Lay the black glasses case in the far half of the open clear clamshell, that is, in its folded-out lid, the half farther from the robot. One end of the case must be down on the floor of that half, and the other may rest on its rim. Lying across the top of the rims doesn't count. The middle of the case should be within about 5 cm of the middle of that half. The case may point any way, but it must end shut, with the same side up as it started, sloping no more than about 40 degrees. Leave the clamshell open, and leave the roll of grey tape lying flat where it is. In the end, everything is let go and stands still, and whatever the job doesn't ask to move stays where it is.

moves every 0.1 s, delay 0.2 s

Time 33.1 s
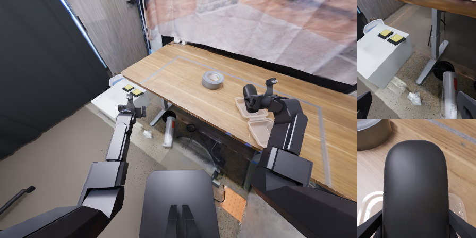C559 R598605352489560579599499515064e587602242 L429628353488552585599516505100e427606234

R496515495497500501490
R497512496
R498507498
R499502500
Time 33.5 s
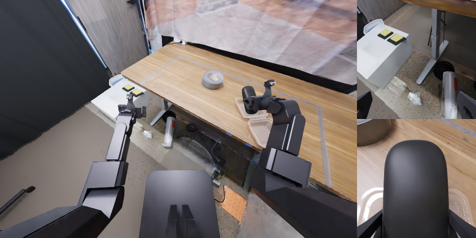C559 R597608351489562578599500515064e586602241 L429628353488552585599516505100e427606234

hold
hold
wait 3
R500500500500500500514
R500500500500500500514
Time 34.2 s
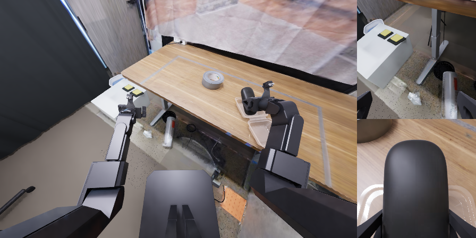C559 R597609351489562578599500515064e586603241 L429628353488552585599516505100e427606234

R500500500500500500512
hold
hold
hold
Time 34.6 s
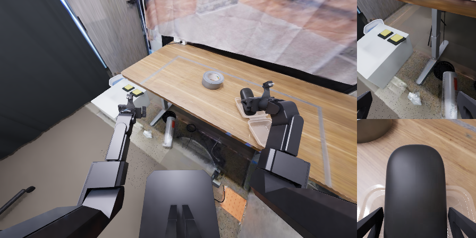C559 R597609351488562578599500515075e586603241 L429628353488552585599516505100e427606234

hold
R502490490
R503480480
R505462472
R510451469
R510443478504502498500
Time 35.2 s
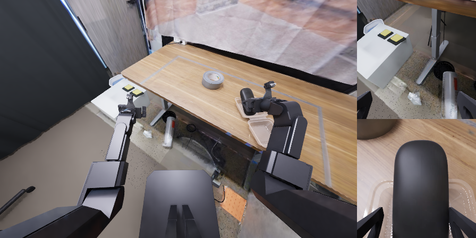C559 R596602343486565575599503516075e586603238 L429628353488552585599516505100e427606234

R511442485503502497500
R508460494504501497500e524489500
R507475501505500497500e519491498
R503491499501498497500
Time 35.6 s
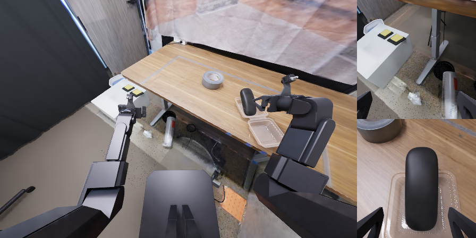C559 R598588337488563577599503513075e589602237 L429628353488552585599516505100e427606234

R500496500
R500496500
R500496500
R500496500
R501497500
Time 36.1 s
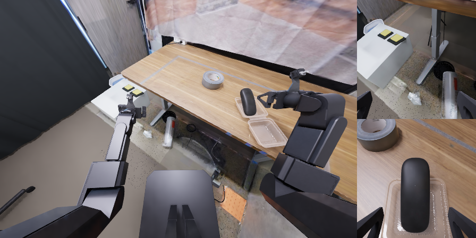C559 R599586337488563577599501514075e592600237 L429628353488552585599516505100e427606234

R500498500
hold
hold
hold
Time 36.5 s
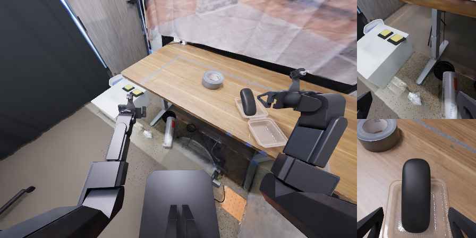C559 R599585337488563577599501515075e592600237 L429628353488552585599516505100e427606234

hold
hold
hold
hold
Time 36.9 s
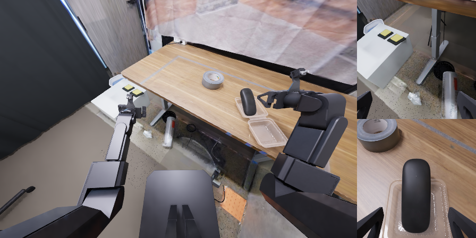C559 R599585337488563577599501515075e592600237 L429628353488552585599516505100e427606234

hold
hold
hold
hold
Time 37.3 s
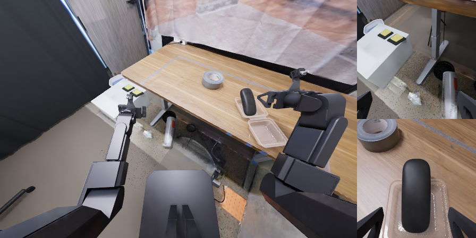C559 R599585337488563577599501515075e592600237 L429628353488552585599516505100e427606234

hold
hold
hold
hold
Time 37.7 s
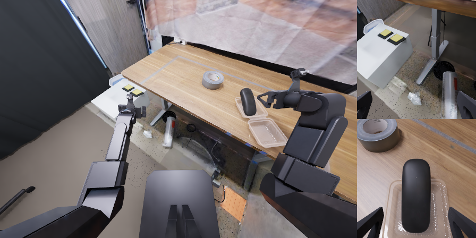C559 R599585337488563577599501515075e592600237 L429628353488552585599516505100e427606234

done
